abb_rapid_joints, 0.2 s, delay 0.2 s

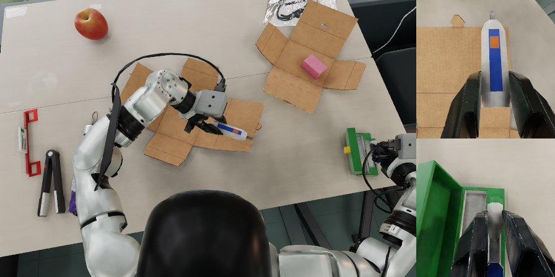R joints -7 -58 -28 30 21 30 50, 260 -434 46, 75 2 -66, 3 -100 1, 13. L joints -83 39 -57 18 -32 22 -75, 282 -27 124, -25 -70 -67, -94 34 -1, 24. Camera 76 3 671, 31 0 -95, 0 -100 0
T_ROB_R: MoveAbsJ [-7.3,-57.9,-28.2,30.3,21.4,29.9,50.0], vmax, fine, tool0;
T_ROB_R: g_MoveTo 13.2;
T_ROB_L: MoveAbsJ [-83.0,39.2,-57.3,17.8,-32.3,22.4,-75.2], vmax, fine, tool0;
T_ROB_L: g_MoveTo 23.8;

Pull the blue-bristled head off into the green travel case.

T_ROB_R: MoveAbsJ [-8.7,-56.8,-27.0,33.8,20.2,26.6,50.2], vmax, fine, tool0;
T_ROB_R: g_MoveTo 0.4;
T_ROB_L: g_MoveTo 9.3;
